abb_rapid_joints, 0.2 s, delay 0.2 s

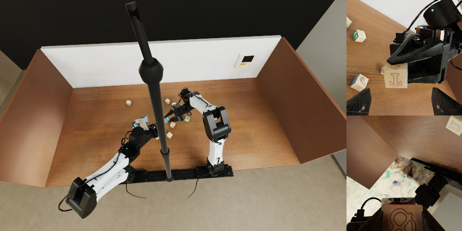R joints 18 109 81 -59 -66 49, 295 10 184, -27 87 -41, -61 -48 -63, 30. L joints -37 46 19 12 4 -46, 247 52 212, 74 -63 -25, -29 -63 72, 61. Camera -171 0 995, 52 -3 -86, -7 -100 0
T_ROB_R: MoveAbsJ [17.5,108.5,81.3,-59.2,-65.9,48.7], vmax, fine, tool0;
T_ROB_R: g_MoveTo 30.0;
T_ROB_L: MoveAbsJ [-37.0,45.9,18.9,12.0,3.6,-46.4], vmax, fine, tool0;
T_ROB_L: g_MoveTo 61.0;

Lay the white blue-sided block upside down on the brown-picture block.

T_ROB_R: MoveAbsJ [17.4,105.6,79.7,-59.4,-67.8,49.8], vmax, fine, tool0;
T_ROB_R: g_MoveTo 19.2;
T_ROB_L: MoveAbsJ [-37.0,45.8,19.1,12.0,4.4,-46.3], vmax, fine, tool0;
T_ROB_L: g_MoveTo 61.9;
